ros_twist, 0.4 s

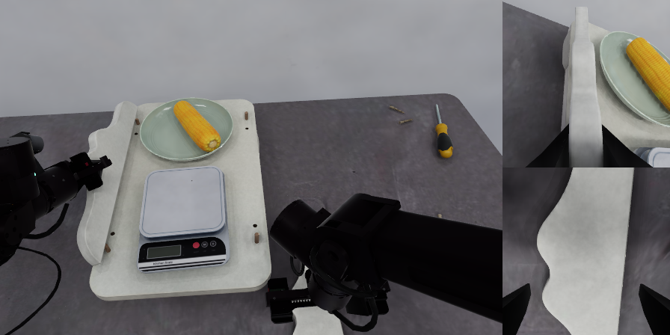R 249 -106 58, 4 -2 -100, 2 -100 2, 88. L 494 267 144, 84 -22 -49, 1 -90 43, 19. Camera 67 12 605, 66 -4 -75, -6 -100 0

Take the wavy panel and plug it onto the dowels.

right_twist: {linear: {x: 0.000, y: 0.000, z: 0.000}, angular: {x: 0.00, y: 0.00, z: 0.00}}
right_gripper: {position: 0.088}
left_twist: {linear: {x: 0.000, y: -0.012, z: -0.008}, angular: {x: 0.00, y: 0.00, z: 0.00}}
left_gripper: {position: 0.000}
